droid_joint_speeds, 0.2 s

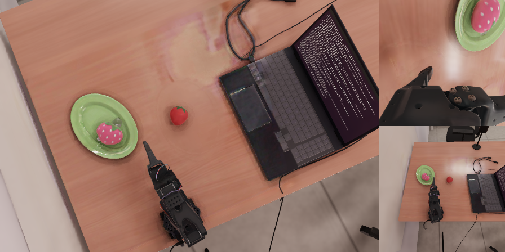R joints -4 -89 78 65 -3, 145 8 62, 57 4 -82, 82 -5 57, 105. Camera -96 15 1587, 19 -9 -98, -44 -90 0

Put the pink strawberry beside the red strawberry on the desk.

[-0.42, 2.54, -1.00, -1.12, -1.18, 0.35]
